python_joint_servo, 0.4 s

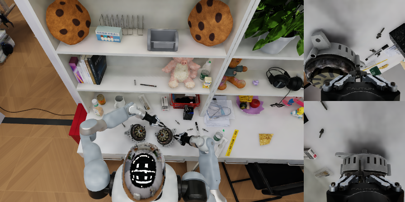R joints -77 60 39 120 157 17 76, 406 -175 121, 44 55 -71, -90 26 -35, 10. L joints -1 -64 63 -63 147 30 -51, 493 -100 108, -19 -86 -48, 80 -42 43, 10. Camera -143 -26 1368, 57 2 -82, 5 -100 1
right.servo_j([-1.336, 1.055, 0.680, 2.095, 2.733, 0.289, 1.334])
right.gripper.move(0.010)
left.servo_j([-0.015, -1.112, 1.103, -1.100, 2.572, 0.521, -0.884])
left.gripper.move(0.010)

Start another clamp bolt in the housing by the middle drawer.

right.servo_j([-1.340, 1.062, 0.683, 2.098, 2.734, 0.281, 1.328])
right.gripper.move(0.025)
left.servo_j([-0.021, -1.108, 1.104, -1.102, 2.576, 0.507, -0.885])
left.gripper.move(0.025)
